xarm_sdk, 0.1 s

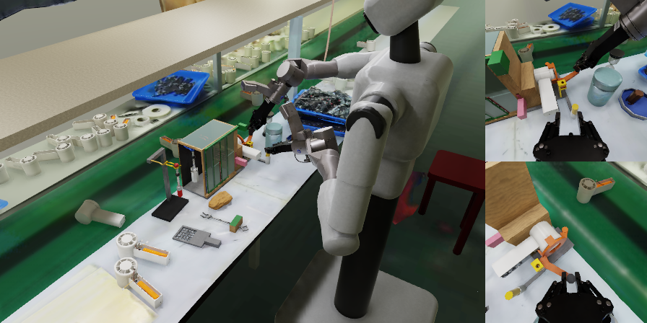R 518 -100 90, 38 43 -82, 75 -66 1, 16. L 379 -19 94, 84 -27 -48, -31 -95 0, 32. Camera -187 1022 825, 46 -69 -56, -84 -55 -1
right.set_servo_cartesian([517.9, -100.2, 90.5, 179.5, -35.3, 49.3])
right.set_gripper_position(193)
left.set_servo_cartesian([378.6, -18.6, 93.6, 180.0, -61.4, -18.0])
left.set_gripper_position(393)

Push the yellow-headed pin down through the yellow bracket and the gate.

right.set_servo_cartesian([518.1, -100.2, 90.5, 179.4, -35.3, 49.3])
right.set_gripper_position(0)
left.set_servo_cartesian([375.4, -35.1, 81.2, 179.8, -62.2, -18.5])
left.set_gripper_position(387)
